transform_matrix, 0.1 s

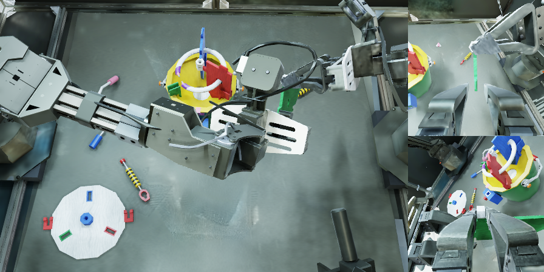R 5 -126 285, 16 87 -46, 65 -45 -62, 10. L -47 -110 251, 64 -46 -62, -38 -89 26, 23. Camera -374 3 836, 44 2 -90, 3 -100 -1
right matrix: 0.745 0.646 0.165 0.005 0.196 -0.448 0.872 -0.126 0.637 -0.618 -0.461 0.285; gripper: 0.010
left matrix: 0.669 -0.379 0.640 -0.047 -0.066 -0.887 -0.457 -0.110 0.740 0.264 -0.618 0.251; gripper: 0.023

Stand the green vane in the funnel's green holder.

right matrix: 0.745 0.646 0.165 0.005 0.196 -0.449 0.872 -0.126 0.637 -0.617 -0.461 0.285; gripper: 0.000
left matrix: 0.669 -0.379 0.640 -0.046 -0.067 -0.888 -0.455 -0.110 0.740 0.262 -0.619 0.248; gripper: 0.024
